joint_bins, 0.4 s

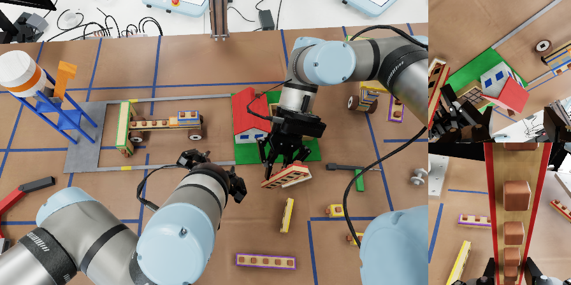R joints 94 -64 88 -62 -74 176, 393 -134 162, -76 24 -60, 12 96 23, 31. L joints -127 -84 -123 -29 105 183, 391 0 275, 59 -12 -80, 50 83 24, 55. Camera 192 -19 828, 41 5 -91, 0 -100 -5

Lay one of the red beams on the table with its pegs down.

133 140 113 145 136 134 1 112 118 131 136 145 102 161
